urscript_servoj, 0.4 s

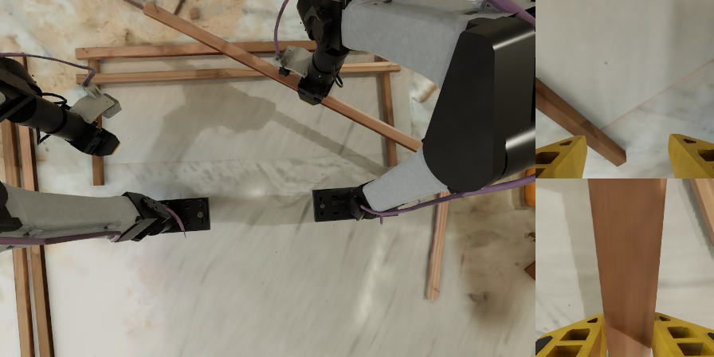R joints 17 105 62 -49 0 -42, 286 -146 125, -3 -1 -100, 86 -51 -2, 26. L joints 35 99 50 -45 -1 71, 201 381 110, -7 -3 -100, -59 -80 6, 52. Camera 57 -1 674, 3 -3 -100, -7 -100 3
servoj([0.3051, 1.8284, 1.0775, -0.8471, 0.0035, -0.7256]) # right
rq_move(185) # right
servoj([0.6124, 1.7284, 0.8695, -0.7898, -0.0188, 1.2444]) # left
rq_move(114) # left

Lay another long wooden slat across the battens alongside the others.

servoj([0.5371, 2.0002, 1.3554, -0.9361, 0.0002, -0.7700]) # right
rq_move(255) # right
servoj([1.0907, 1.8068, 1.0421, -0.8169, 0.0019, 1.4632]) # left
rq_move(112) # left
